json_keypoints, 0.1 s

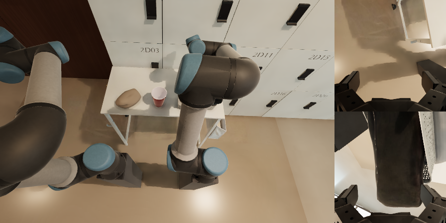R 437 -273 144, -59 -41 -70, 81 -31 -50, 85. L 339 549 265, 8 -2 -100, -24 -97 0, 85. Camera -149 -33 929, 47 0 -88, 3 -100 2
{"right": {"points": [506.9, -224.5, 228.0, 394.1, -257.3, 170.2, 478.9, -289.5, 117.9]}, "left": {"points": [329.7, 550.7, 385.0, 326.1, 497.8, 265.3, 351.8, 599.4, 265.5]}}

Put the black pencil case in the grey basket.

{"right": {"points": [508.2, -222.1, 240.0, 395.4, -254.8, 182.1, 480.5, -287.1, 129.8]}, "left": {"points": [329.7, 550.5, 384.9, 326.0, 497.6, 265.2, 351.6, 599.4, 265.4]}}
